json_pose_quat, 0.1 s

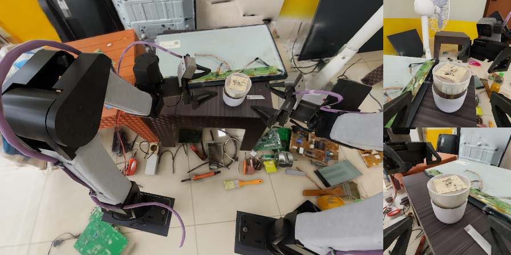R 362 -130 89, 44 88 -18, 89 -46 -3, 89. L 378 34 117, 32 -94 -7, -94 -33 5, 89. Camera 48 -6 512, 40 15 -91, 18 -98 -9
{"right": {"position": [0.362, -0.130, 0.089], "rotation": [0.342, -0.660, -0.393, -0.541], "gripper": 0.089}, "left": {"position": [0.378, 0.034, 0.117], "rotation": [0.409, 0.607, -0.411, 0.543], "gripper": 0.089}}

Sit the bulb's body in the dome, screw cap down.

{"right": {"position": [0.362, -0.130, 0.088], "rotation": [0.342, -0.660, -0.394, -0.541]}, "left": {"position": [0.375, 0.036, 0.125], "rotation": [0.408, 0.597, -0.423, 0.546], "gripper": 0.090}}
